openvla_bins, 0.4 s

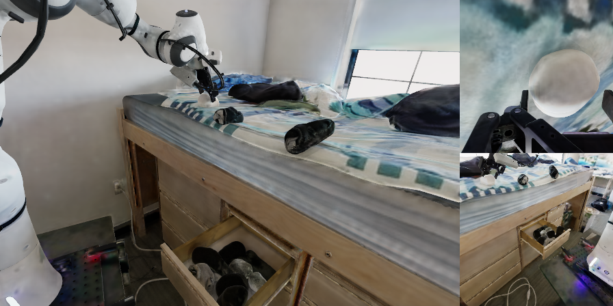R -98 -248 979, 10 56 82, -67 -57 47, 79. Camera 176, 6 -92 -40

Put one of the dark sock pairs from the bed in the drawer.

137 113 81 119 131 129 254
